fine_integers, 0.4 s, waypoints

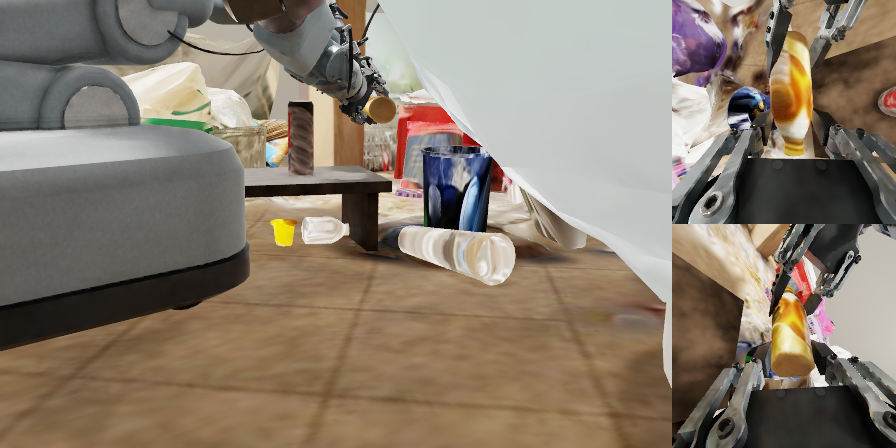R 443 -101 253, 89 28 -36, 43 -26 87, 49. L 470 -59 247, 0 -61 -79, -76 51 -40, 49. Camera -665 -1102 339, 69 70 -21, 71 -70 1
44303,-10139,25259,16540,15303,13982,4949,46976,-5913,24730,11442,-24933,8574,4863

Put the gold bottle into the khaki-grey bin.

44304,-10113,25284,16539,15302,13997,1605,46976,-5913,24730,11457,-24944,8570,576
